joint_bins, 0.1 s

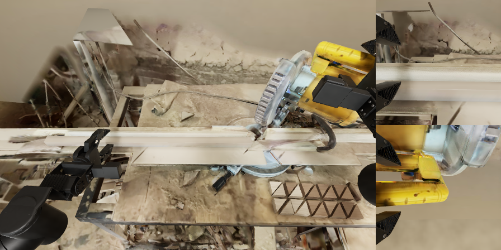R joints -79 -44 60 -115 28 55 40, 677 -132 513, 98 19 -12, 13 -5 99, 74. L joints 59 37 39 -148 -38 36 -23, 354 503 186, 85 33 -40, -36 -18 -92, 61. Camera 131 48 749, 57 29 -77, 45 -89 0

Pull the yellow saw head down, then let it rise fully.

128 129 128 129 128 128 128 170 128 128 128 128 128 128 128 147
